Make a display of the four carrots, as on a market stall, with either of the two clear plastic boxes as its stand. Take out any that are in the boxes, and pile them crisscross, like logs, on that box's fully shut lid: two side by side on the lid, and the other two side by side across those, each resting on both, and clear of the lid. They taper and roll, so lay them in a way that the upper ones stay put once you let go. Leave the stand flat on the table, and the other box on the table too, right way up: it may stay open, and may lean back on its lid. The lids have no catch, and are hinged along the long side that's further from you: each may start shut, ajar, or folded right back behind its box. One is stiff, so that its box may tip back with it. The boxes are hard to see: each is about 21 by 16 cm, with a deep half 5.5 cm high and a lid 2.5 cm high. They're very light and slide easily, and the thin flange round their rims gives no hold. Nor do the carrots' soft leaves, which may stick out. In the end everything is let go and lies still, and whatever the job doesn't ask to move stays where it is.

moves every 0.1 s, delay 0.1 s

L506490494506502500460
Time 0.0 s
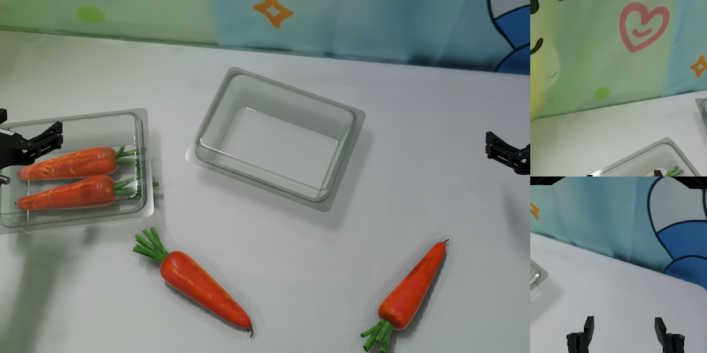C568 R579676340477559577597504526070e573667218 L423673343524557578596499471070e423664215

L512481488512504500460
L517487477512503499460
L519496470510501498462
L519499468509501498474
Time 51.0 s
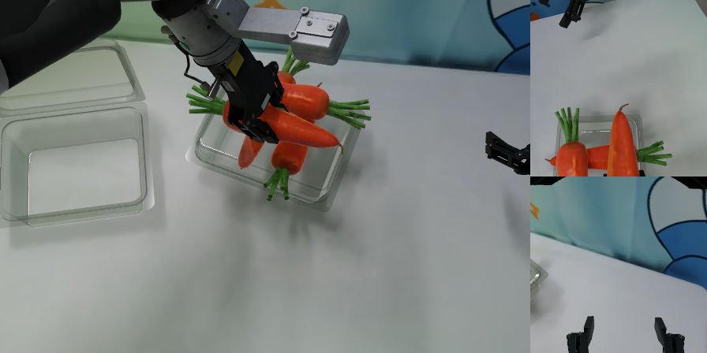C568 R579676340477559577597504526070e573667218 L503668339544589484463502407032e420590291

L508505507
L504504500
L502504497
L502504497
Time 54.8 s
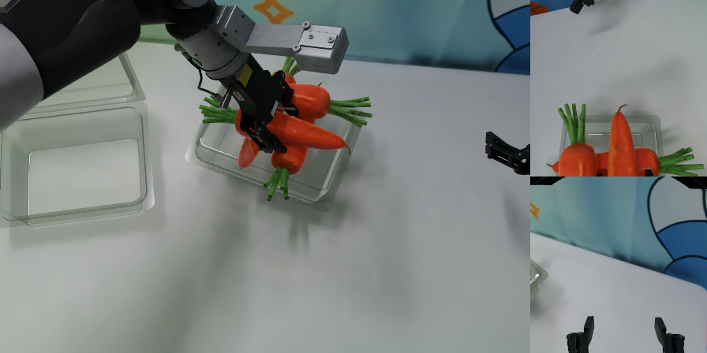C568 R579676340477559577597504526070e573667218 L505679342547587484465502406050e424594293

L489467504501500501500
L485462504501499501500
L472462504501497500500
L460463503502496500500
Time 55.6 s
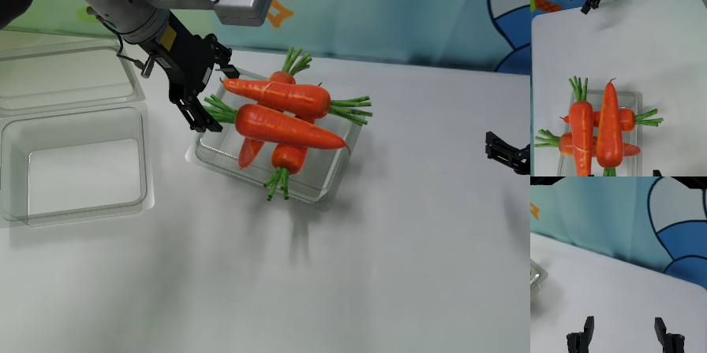C568 R579676340477559577597504526070e573667218 L485660343547587490472504404070e408585285

L501496501
L502496501
L502496501
L502496501
L501497501
L501498500
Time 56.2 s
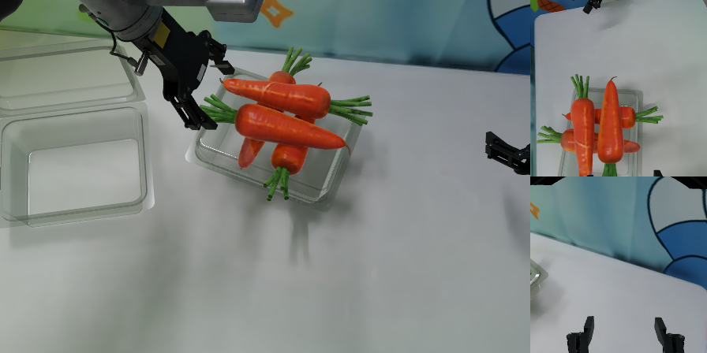C568 R579676340477559577597504526070e573667218 L485659343548587490472504404070e407584284

hold
hold
hold
hold
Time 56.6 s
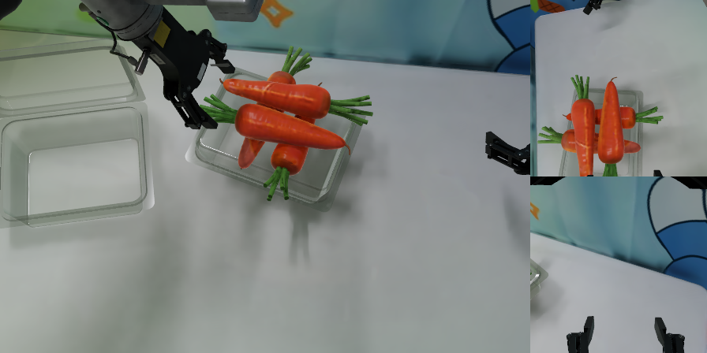C568 R579676340477559577597504526070e573667218 L485659343548587490472504404070e407584284

hold
hold
hold
hold
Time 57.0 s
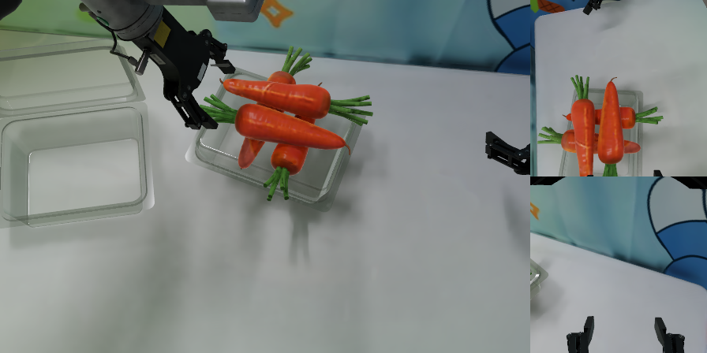C568 R579676340477559577597504526070e573667218 L485659343548587490472504404070e407584284

hold
hold
hold
hold
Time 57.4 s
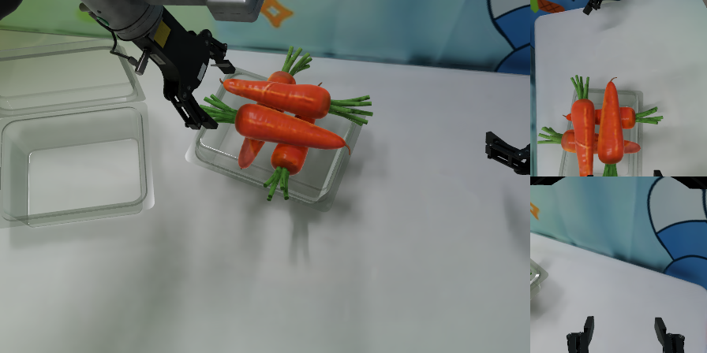C568 R579676340477559577597504526070e573667218 L485659343548587490472504404070e407584284

done
